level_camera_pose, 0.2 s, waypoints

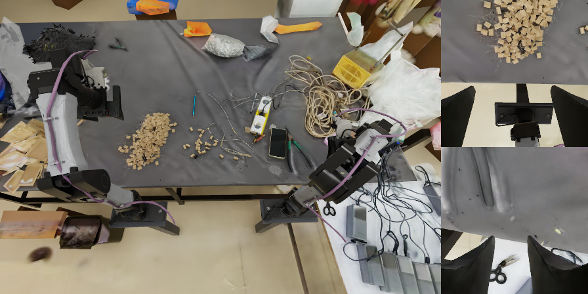R 463 787 354, -11 92 37, 98 3 20, 36. L -392 586 421, -2 90 43, 100 0 4, 87. Camera 897, -1 89 46, 100 1 0
R616697339489592537598503520036 L402646355498590543600500504087

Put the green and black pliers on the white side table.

R606698347481587545596506529036
